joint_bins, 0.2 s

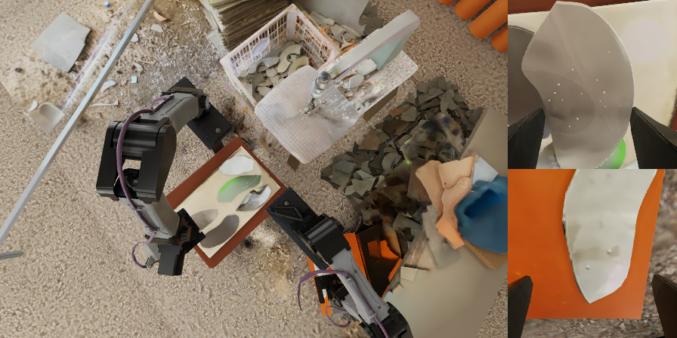R joints -97 194 91 19 2 24, -26 -504 -431, -5 -10 -99, -85 53 -1, 87. L joints -138 130 64 -19 10 45, -258 4 -112, -18 6 -98, 7 100 5, 61. Camera -91 -108 747, 12 13 -98, 74 -68 0

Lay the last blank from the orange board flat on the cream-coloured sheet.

128 128 128 128 128 128 255 127 129 129 128 128 128 61
